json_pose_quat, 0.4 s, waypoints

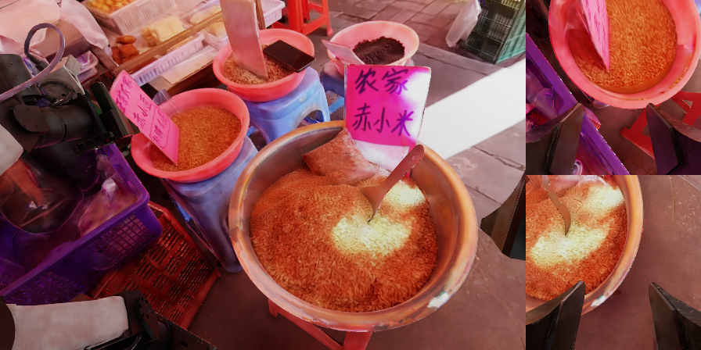R 301 -142 707, 65 36 -67, 28 -93 -23, 66. L 290 518 699, 74 29 -60, 48 -86 19, 65. Camera 67 -2 1057, 47 41 -78, 42 -88 -20
{"right": {"position": [0.301, -0.142, 0.707], "rotation": [0.162, -0.909, -0.086, -0.374], "gripper": 0.066}, "left": {"position": [0.290, 0.518, 0.699], "rotation": [0.030, -0.854, -0.267, -0.445], "gripper": 0.065}}

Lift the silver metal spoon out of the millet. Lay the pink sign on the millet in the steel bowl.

{"right": {"position": [0.336, -0.057, 0.708], "rotation": [0.282, -0.838, -0.068, -0.462], "gripper": 0.065}, "left": {"position": [0.314, 0.560, 0.720], "rotation": [0.049, -0.774, -0.291, -0.560]}}
